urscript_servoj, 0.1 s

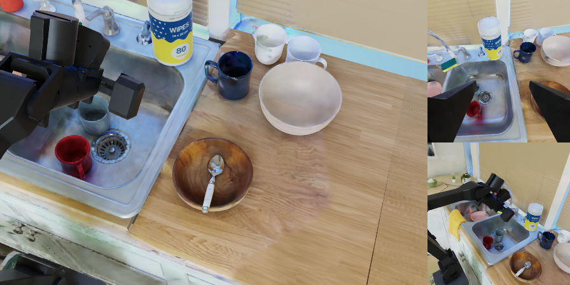R joints 1 71 74 -44 0 7, 354 7 302, 74 2 -67, -6 -99 -10, 77. Camera -33 -339 898, 47 18 -86, 36 -93 0
servoj([0.0142, 1.2404, 1.2839, -0.7756, -0.0071, 0.1255])
rq_move(27)

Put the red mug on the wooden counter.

servoj([0.0529, 1.3237, 1.2646, -0.7833, -0.0325, 0.3875])
rq_move(47)
